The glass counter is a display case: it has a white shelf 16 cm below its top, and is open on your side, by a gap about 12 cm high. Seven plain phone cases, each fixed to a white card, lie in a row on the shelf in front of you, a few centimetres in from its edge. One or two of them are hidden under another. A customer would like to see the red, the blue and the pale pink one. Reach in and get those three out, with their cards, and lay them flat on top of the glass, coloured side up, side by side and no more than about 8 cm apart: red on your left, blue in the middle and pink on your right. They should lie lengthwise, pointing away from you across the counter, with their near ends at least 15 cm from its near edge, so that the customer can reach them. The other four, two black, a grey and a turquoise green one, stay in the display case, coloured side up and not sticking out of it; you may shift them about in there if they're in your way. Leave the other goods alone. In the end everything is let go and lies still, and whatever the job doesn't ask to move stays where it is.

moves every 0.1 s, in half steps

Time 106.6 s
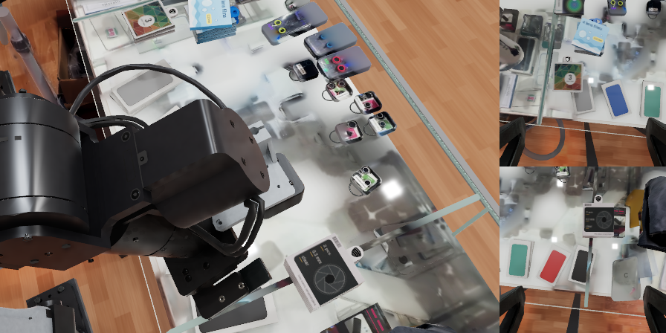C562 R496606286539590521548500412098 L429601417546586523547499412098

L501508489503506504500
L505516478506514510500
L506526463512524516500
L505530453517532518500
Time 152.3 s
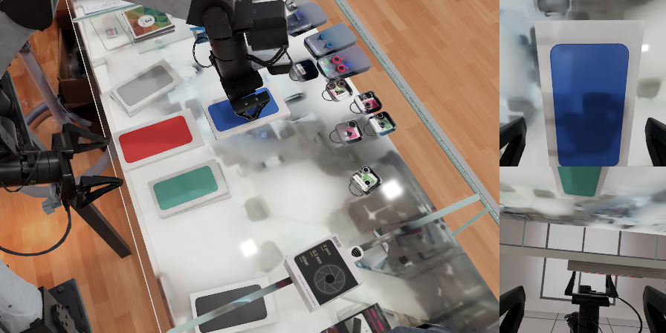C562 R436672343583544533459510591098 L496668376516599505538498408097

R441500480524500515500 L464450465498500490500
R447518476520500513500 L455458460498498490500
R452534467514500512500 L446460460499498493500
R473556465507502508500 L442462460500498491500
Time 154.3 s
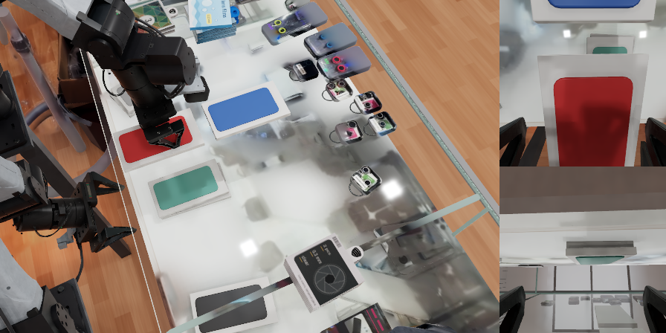C562 R438703333576558529465500594098 L460671363517598502538496407097

R511496506496496491500 L497476489500500491500
R506494506498494492500 L502474492500500491500
R504490505498494490500 L505472491501500489500
R504490505498496490500 L505472491501500489500
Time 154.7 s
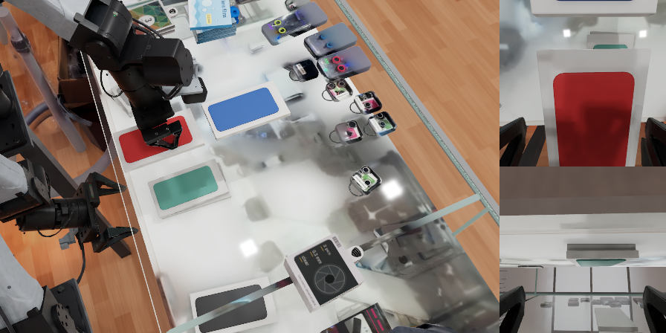C562 R438704332576558529464501593098 L459671362517598502538496407097

R504490505500496491500 L504474493500500491500
R502490508502496492500 L506478497502498492500
R503488506500496491500 L504488500
R503488506499496493500 L502494501
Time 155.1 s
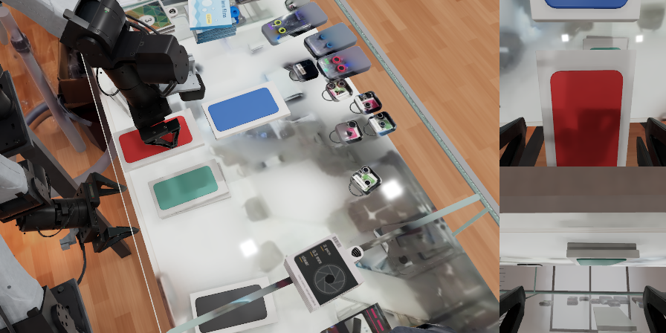C562 R438703333577557529463502593098 L459669361521598503538494408097

R502490505501498494500 L502496501
R499494506
R499496506
R497498505
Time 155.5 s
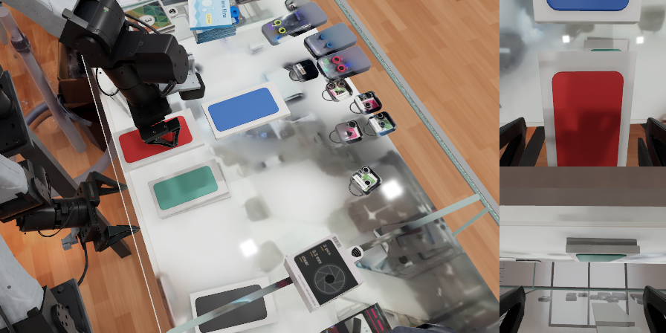C562 R439702333578555530463503593098 L459668361521598503538495408097

R497500505
R495500504
R498500504
hold
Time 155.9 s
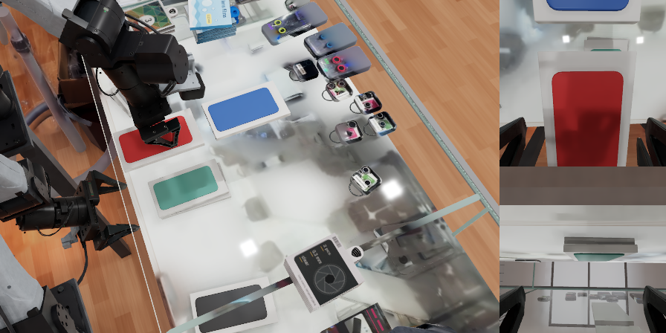C562 R439702333578555530463502593098 L459668361521598503538495408097

hold
hold
R524508515506506494500
R549516531512510486500
R572520539514514478500
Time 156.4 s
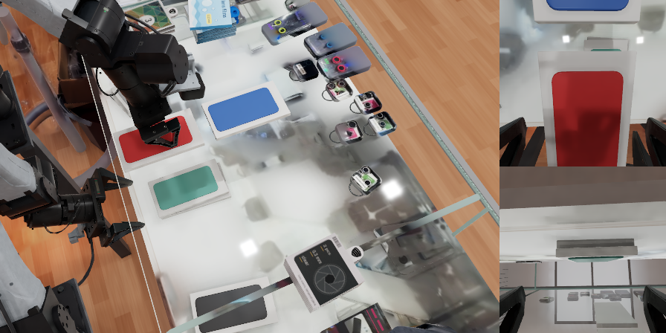C562 R441704336579553530465498594098 L459668361521598503538495408097

R580516536511514472500
R579512535507514470500
R566506529503512472500
R543498514500506479500
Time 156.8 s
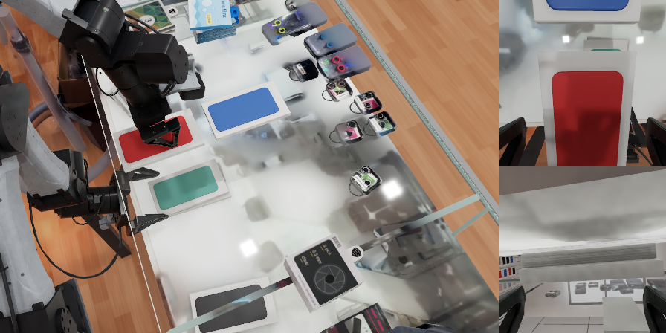C562 R453708343588540526474493596098 L459668361521598503538495408097

R521494502496502486500
R510494498495500493500
R508498498
R506498497
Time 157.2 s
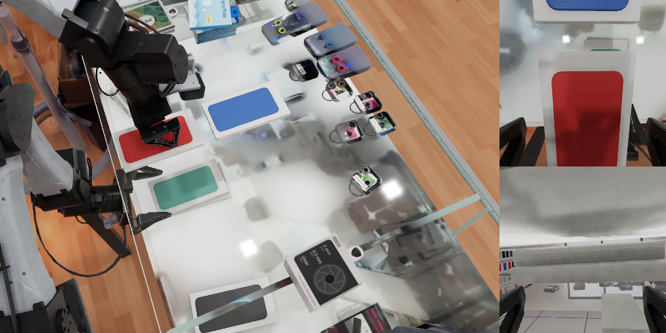C562 R454708343589538526474495596098 L459668361521598503538495408097

R506498497
R505500498
R504500497
R499510497506502506500 L507516499499502502500
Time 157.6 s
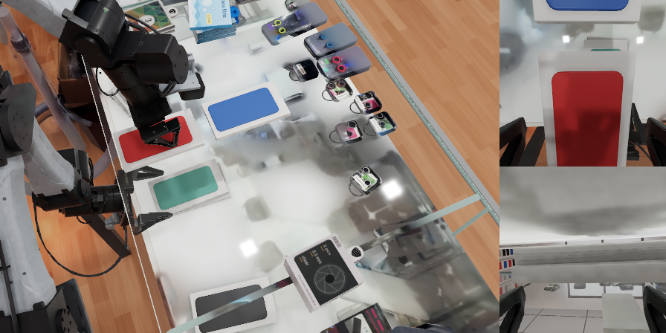C562 R455707343589537525474496597098 L459668361521598503538495408097

R495516497511506513500 L513530498
R494520494514506516500 L514540496500502504500
R493520496513506518500 L505548498502502510500
R491518504508502515500 L498548499502502513500
